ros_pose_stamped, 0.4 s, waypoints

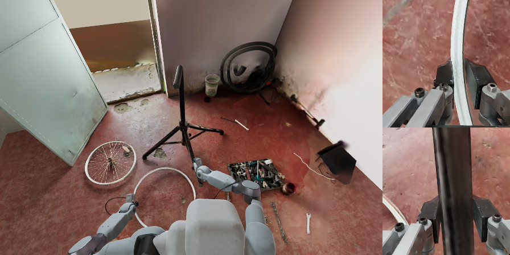R 640 42 160, 59 20 -78, 34 -94 1, 31. L 326 535 84, 41 21 -89, 20 -97 -13, 14. Camera -42 62 1533, 63 1 -78, 3 -100 1
right_pose: {position: {x: 0.6401, y: 0.0417, z: 0.1595}, orientation: {x: -0.929, y: -0.165, z: -0.328, w: 0.051}}
right_gripper: {position: 0.0310}
left_pose: {position: {x: 0.3257, y: 0.5348, z: 0.0839}, orientation: {x: -0.968, y: -0.081, z: -0.219, w: 0.088}}
left_gripper: {position: 0.0143}

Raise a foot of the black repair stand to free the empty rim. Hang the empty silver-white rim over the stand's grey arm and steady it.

right_pose: {position: {x: 0.6435, y: 0.0430, z: 0.1625}, orientation: {x: -0.927, y: -0.161, z: -0.335, w: 0.054}}
right_gripper: {position: 0.0000}
left_pose: {position: {x: 0.3265, y: 0.5358, z: 0.0845}, orientation: {x: -0.968, y: -0.082, z: -0.220, w: 0.090}}
left_gripper: {position: 0.0000}
